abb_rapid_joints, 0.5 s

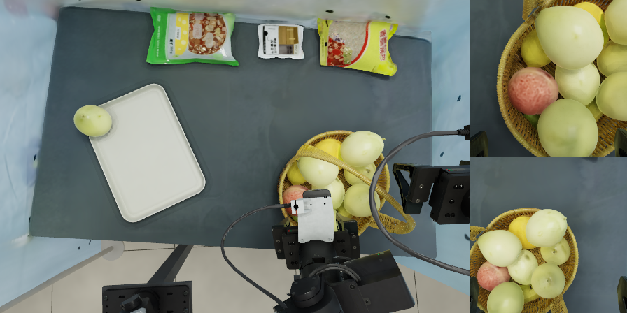R joints -13 77 97 -83 -6 -11, 276 -275 308, 46 0 -89, -1 -100 0, 98. L joints -70 100 88 -57 -19 -72, 192 -129 178, 43 -21 -88, 5 -96 26, 89. Camera 268 24 711, 10 -3 -99, -5 -100 2
T_ROB_R: MoveAbsJ [-13.0,77.1,97.4,-83.5,-5.8,-11.2], vmax, fine, tool0;
T_ROB_R: g_MoveTo 98.2;
T_ROB_L: MoveAbsJ [-69.6,100.0,88.4,-57.0,-19.2,-72.5], vmax, fine, tool0;
T_ROB_L: g_MoveTo 88.8;

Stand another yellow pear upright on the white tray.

T_ROB_L: MoveAbsJ [-75.0,107.4,94.0,-60.3,-18.8,-60.3], vmax, fine, tool0;
T_ROB_L: g_MoveTo 92.4;
